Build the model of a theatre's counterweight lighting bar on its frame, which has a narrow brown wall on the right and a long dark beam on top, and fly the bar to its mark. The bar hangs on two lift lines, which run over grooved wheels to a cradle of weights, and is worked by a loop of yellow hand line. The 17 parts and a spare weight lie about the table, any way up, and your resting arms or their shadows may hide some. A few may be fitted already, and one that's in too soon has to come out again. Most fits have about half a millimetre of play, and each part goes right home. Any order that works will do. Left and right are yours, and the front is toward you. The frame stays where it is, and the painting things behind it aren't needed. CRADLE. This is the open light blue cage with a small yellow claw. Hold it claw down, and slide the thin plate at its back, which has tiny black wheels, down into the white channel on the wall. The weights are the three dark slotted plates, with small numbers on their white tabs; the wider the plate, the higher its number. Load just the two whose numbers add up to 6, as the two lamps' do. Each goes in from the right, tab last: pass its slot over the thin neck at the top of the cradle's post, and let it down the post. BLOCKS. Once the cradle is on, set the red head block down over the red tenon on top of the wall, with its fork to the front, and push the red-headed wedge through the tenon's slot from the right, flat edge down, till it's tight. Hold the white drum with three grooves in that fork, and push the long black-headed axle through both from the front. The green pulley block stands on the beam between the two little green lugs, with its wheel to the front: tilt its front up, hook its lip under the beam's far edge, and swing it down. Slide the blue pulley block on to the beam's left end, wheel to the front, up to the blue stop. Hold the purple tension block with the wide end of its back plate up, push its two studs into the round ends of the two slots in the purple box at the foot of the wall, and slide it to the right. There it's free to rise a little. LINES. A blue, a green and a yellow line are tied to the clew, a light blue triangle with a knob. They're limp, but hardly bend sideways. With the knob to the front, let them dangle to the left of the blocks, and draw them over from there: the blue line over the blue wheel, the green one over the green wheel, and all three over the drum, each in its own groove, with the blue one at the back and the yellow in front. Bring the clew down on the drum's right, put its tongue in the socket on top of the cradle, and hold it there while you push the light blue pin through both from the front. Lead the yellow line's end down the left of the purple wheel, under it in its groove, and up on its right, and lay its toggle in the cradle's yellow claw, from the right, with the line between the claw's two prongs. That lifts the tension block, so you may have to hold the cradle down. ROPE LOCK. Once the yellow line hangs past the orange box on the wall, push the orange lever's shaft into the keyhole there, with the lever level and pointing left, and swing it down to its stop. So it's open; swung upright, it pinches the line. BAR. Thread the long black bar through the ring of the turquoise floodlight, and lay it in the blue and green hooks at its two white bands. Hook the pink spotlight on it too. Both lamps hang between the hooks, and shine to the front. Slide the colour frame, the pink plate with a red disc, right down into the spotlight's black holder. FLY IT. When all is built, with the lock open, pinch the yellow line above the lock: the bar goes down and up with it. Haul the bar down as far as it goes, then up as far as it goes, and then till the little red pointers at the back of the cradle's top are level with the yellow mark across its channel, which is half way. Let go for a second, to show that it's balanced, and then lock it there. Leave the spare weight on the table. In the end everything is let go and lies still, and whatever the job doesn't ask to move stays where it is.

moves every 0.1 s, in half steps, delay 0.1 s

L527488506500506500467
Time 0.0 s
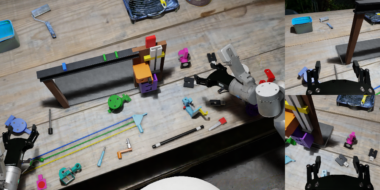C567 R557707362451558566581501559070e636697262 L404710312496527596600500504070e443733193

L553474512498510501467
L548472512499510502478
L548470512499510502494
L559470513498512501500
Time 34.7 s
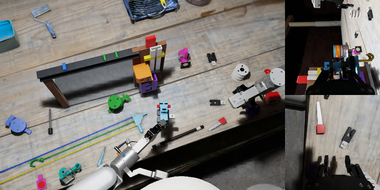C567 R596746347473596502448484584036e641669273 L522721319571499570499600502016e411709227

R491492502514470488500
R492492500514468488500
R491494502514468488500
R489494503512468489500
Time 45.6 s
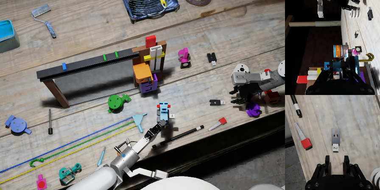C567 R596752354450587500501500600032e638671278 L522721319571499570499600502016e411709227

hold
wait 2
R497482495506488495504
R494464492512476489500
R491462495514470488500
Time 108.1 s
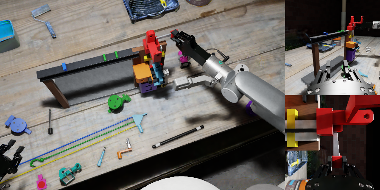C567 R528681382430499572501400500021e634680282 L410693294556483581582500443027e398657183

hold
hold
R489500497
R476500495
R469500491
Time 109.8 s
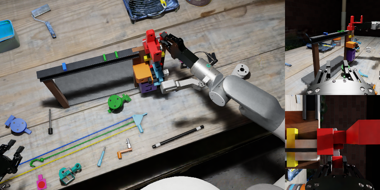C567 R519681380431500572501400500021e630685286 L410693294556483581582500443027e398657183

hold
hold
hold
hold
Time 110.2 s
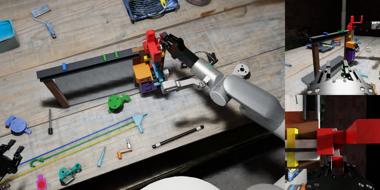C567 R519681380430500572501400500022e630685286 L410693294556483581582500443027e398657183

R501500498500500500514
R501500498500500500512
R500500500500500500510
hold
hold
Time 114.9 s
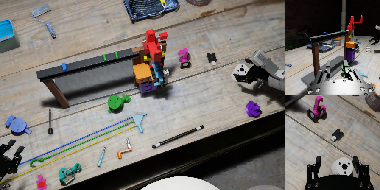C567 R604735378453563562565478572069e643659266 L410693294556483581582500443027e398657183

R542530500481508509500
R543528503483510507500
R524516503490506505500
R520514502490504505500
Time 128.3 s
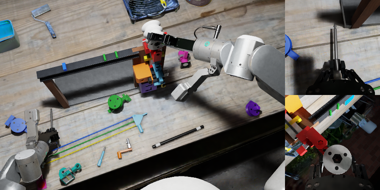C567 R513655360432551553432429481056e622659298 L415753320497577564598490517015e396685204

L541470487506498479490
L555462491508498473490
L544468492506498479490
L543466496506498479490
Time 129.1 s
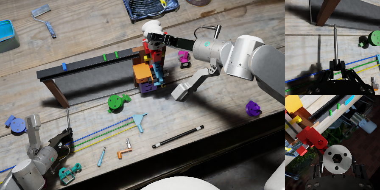C567 R513655360432551553432429481056e622659298 L437739317521567571587454517015e395680197

Re504490495 L542462500509498478490
Re504490495 L544462501506500479490
L550456500507498475490
L543460503507498477490
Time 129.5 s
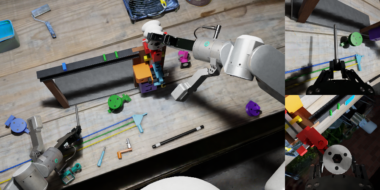C567 R513655360432551554432429481056e623658298 L446732317531560574578440516015e395679196

L544462501507498477490e504508495
L551454505508498473490
L548464502507500477490
L545462503507500477490
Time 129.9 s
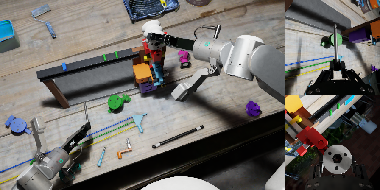C567 R513655360432551553432429481056e623658298 L456724318539550577567427514015e396681196

L553454503508498473490
L547458504506498479490
L547458504507500477490
L553452505508498473490
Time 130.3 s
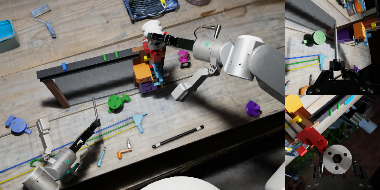C567 R513655360432551553432429481056e623658298 L467715318546538580551414511015e396684197

L547460504507498477490
L547458504507500477490e510538509
L553452505508498473490e514548510
L547462504507498475490
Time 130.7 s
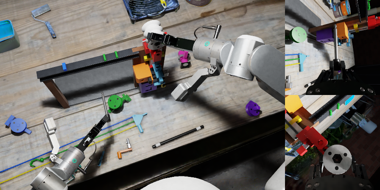C567 R513655360432551553432429481056e623658298 L475707319550527582537407507015e397689199

L548460502507500475490
L551452505506498473490
L547458504507500477490e526558516
L549460502507500475490e535568517
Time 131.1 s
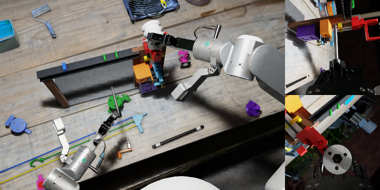C567 R513655360432551553432429481056e623658298 L485699320553514584521402503015e401698203

L553454505507498471490
L547458504505498476490
L548458502507500477490
L553452503509500471490e562574523
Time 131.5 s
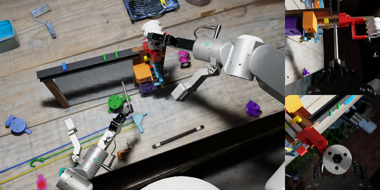C567 R513655360432551553432429481056e623658298 L494691321553501585503400499015e409710207

L547458504507500475490e566572518
L544458505506498475490
Re504492495 L548454506506496473490
Re504492495 L547458504506500475490
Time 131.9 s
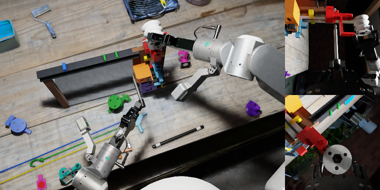C567 R513656360432551553432429481056e623658297 L504682322550487585485401494015e421722212

L547458504507500475490e571546521
L548452506508498473490e584548525
L545460503506500475490
L539464503506500479490
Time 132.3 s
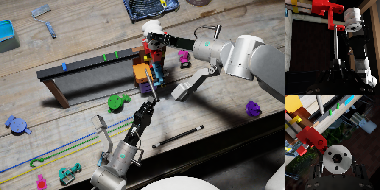C567 R513655360432551553432429481056e623657297 L513674323546474585468406489015e434730217

L534468504504498480490
L532472503503498482490
L526476504505500485490
L520482504503500489490
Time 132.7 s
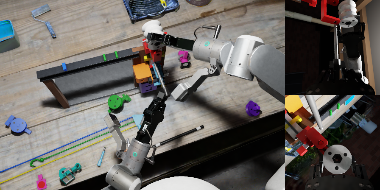C567 R513655360432551554432429481056e623657297 L520668324542466584456412486015e444733221

L510488509502500494490
L502492513
L500490515503500497490
L500490513e514502508
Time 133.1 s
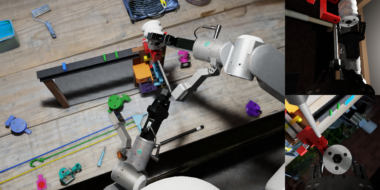C567 R513655360432551553432429481056e623657297 L521667326541464584454413485015e447734223

L500490513
L500492515501498498490
L499492510
L499492504
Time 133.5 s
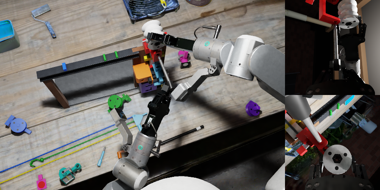C567 R513655360432551553432429481056e623657297 L521666328540464584452413485015e449734224

L498494501
L498496501
L498496501
L498496501
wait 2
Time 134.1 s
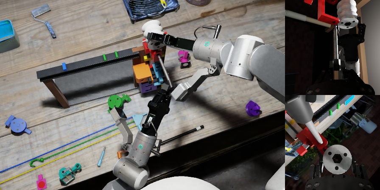C567 R513655360432551553432429481056e623657297 L521666328540463584452413485015e450734225

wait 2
R502504499
R504506499501502498490
R502506499
R501504498
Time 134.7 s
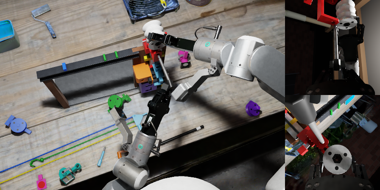C567 R514656360433551554432429482056e623657297 L521666329540463584453413485015e449734225

R500504500
R500508500
R498508499
R499504498
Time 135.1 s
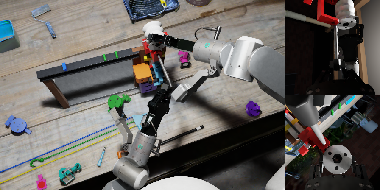C567 R514657360433551554431430482056e623657297 L521666329540463584452413485015e449734225

R501502498
R501504498
R500506500
R498508499
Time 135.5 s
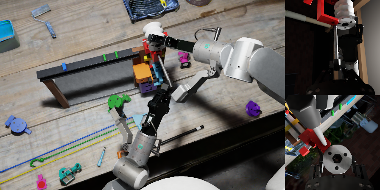C567 R514657360433551554431429482056e624658296 L521666329540463584452413485015e449734225

R500506500
hold
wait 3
R500510500
R500518500
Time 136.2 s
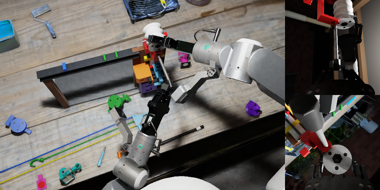C567 R513658360433551554432429482056e624658296 L521666329540463584452413485015e449734225

R500516500
R499512502
R499512502
R500510500
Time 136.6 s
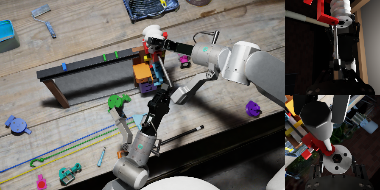C567 R513661360433551554431430482056e625659296 L521666329540463584452413485015e449734225

R501506498
R501504498
R501506498
R500510500
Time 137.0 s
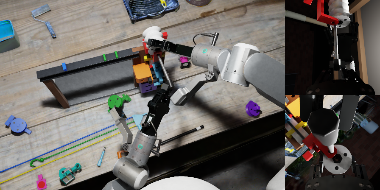C567 R513662360433551554431430482056e625659295 L521666329540463584452413485015e449734225

R499512502
R499508502
hold
hold
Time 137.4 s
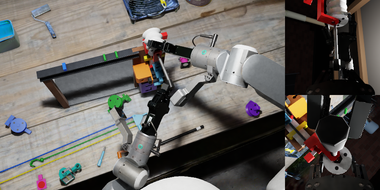C567 R513664360433551554431430482056e625660295 L521666329540463584452413485015e449734225

hold
R500506500
R500512500
R500512500
R500512500
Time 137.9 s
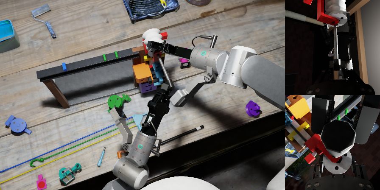C567 R513665360433551554431430482056e625660295 L521666329540463584452413485015e449734225

R500512500
R502510501
R502504501
hold
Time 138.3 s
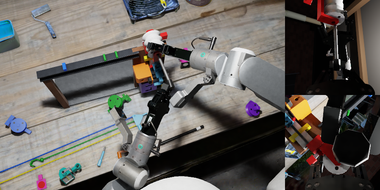C567 R513667360433551554432429482056e626660295 L521666329540463584452413485015e449734224

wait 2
L498504499501504502490
L494510498501506504490
L494508500
hold
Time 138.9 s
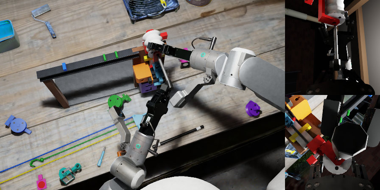C567 R513667360433551554431429482056e626660295 L520667329542464583454413485015e447734224

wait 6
L501500498
L501502498
hold
hold
hold
hold
L501502502
L501502504
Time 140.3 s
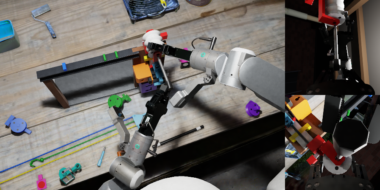C567 R513667360433551554431429482056e626660295 L520667328543464583454412485015e447734224

hold
hold
L499496504
L500496508
L498496508
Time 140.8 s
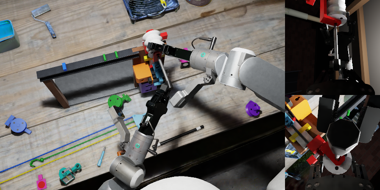C567 R513667360433551554431429482056e626660295 L520667329543464583454412486015e447733224

L496496505
L494496505
L493496504
L494498505
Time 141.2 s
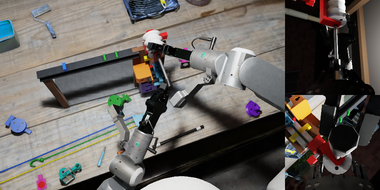C567 R513667360433551554431429482056e626660295 L520667330543464583454413486015e447733225

L498500508
L497498510
L497498510
L497500510
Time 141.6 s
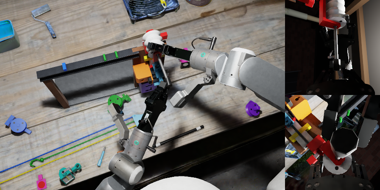C567 R513667360433551554431429482056e626660295 L520667331543464583454413485015e447733225

L497500510
L496500507
L496498505
L499500504
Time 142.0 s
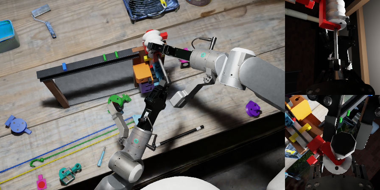C567 R513667360433551554431429482056e626660295 L519667332543464583454413485015e447733226

hold
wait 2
L498498508500502500490
L494498513
L491498522
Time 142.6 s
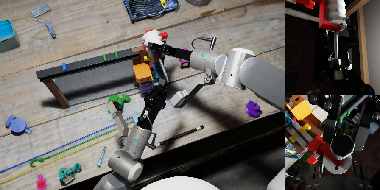C567 R513667360433551554431429482056e626660295 L519667333544464582453413486015e447733227

L489500530
L490500533
L490500533e515500513
L490500533e517500513
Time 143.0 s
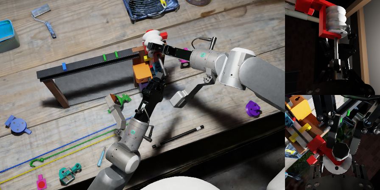C567 R513667360433551554431429482056e626660295 L517667340544464582454412486015e448732230

L488500532
L492500527
L493500523
L495500517
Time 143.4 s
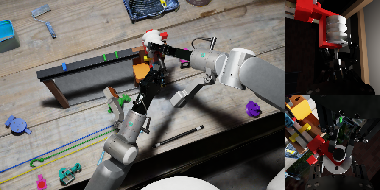C567 R513667360433551554431429482056e626660295 L516667345544464582454413486015e449731233

L493500515
L493500515
L493500515
L495498515
